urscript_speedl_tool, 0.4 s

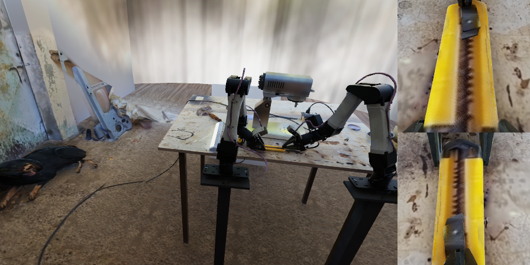R 462 618 981, -84 51 17, 20 1 98, 0. L 351 633 1005, 81 56 -17, -19 -2 -98, 42. Camera 649, 0 48 88, 100 0 0

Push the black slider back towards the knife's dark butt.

speedl(in_tool([0.006, 0.000, 0.018, 0.00, 0.00, 0.00]), a=5) # right
rq_move(255) # right
speedl(in_tool([0.000, 0.000, 0.000, 0.00, 0.00, 0.00]), a=5) # left
rq_move(255) # left
